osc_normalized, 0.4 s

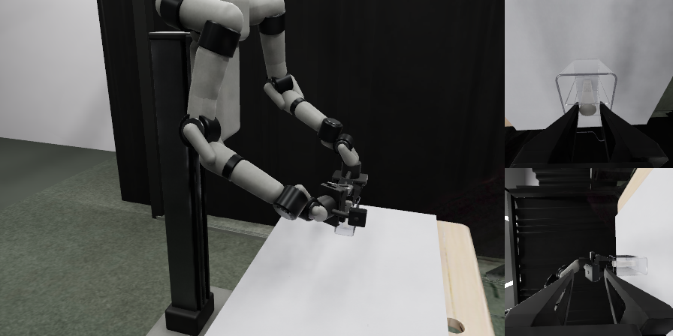R 436 -74 187, 45 89 0, -1 0 -100, 49. L 423 104 89, -1 1 -100, -100 4 1, 34. Base. Camera 521 -1133 644, -30 89 -34, 95 32 0

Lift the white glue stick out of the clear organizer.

[0.000, 0.000, 0.000, 0.000, 0.000, 0.000, -0.11, 0.003, -0.004, -0.010, -0.003, -0.004, -0.005, 0.35, 0.000, 0.000, 0.000]
